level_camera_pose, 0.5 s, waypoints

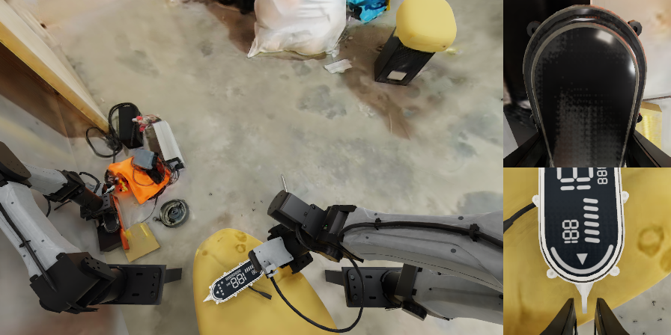R 46 589 8, -47 83 -29, -49 3 87, 15. L -576 887 174, 1 98 -19, 91 7 41, 51. Camera 997, 0 92 39, 100 0 0
R511647252453583471451503587015 L356722293501598481591507541051

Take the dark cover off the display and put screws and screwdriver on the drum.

R511650252452583471450501587009 L352725292501598481591507541045
